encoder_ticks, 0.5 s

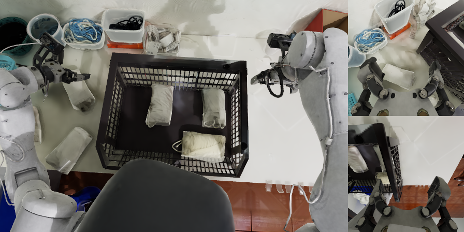R joints -127 77 117 -59 61 5 73, 556 -220 274, 17 4 -98, 20 -98 -1, 120. L joints 77 -50 -124 -106 24 -29 -80, 459 447 211, 76 -30 -58, -37 -93 0, 120. Camera 170 -13 923, 28 9 -96, 30 -95 0
602,2925,3381,1376,2745,2105,2880,120,2924,1479,643,846,2323,1715,1134,120

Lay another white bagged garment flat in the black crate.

599,2919,3376,1390,2741,2095,2886,120,2924,1479,643,846,2323,1715,1134,120
